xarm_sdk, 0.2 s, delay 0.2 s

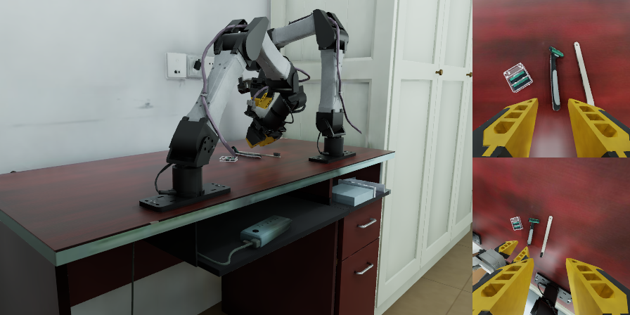R 275 -257 162, 1 36 -93, 34 -88 -33, 45. L 173 -125 53, 64 -1 -77, -4 -100 -2, 42. Camera -597 810 232, 66 -72 -18, -74 -68 0
right.set_servo_cartesian([275.2, -257.4, 162.3, -160.4, -7.6, 18.5])
right.set_gripper_position(403)
left.set_servo_cartesian([172.6, -125.1, 53.1, -178.8, -39.8, -2.9])
left.set_gripper_position(383)

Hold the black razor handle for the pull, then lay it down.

right.set_servo_cartesian([275.1, -257.4, 162.1, -160.4, -7.5, 18.5])
right.set_gripper_position(407)
left.set_servo_cartesian([187.7, -128.9, 17.0, -178.6, -39.9, -1.6])
left.set_gripper_position(328)
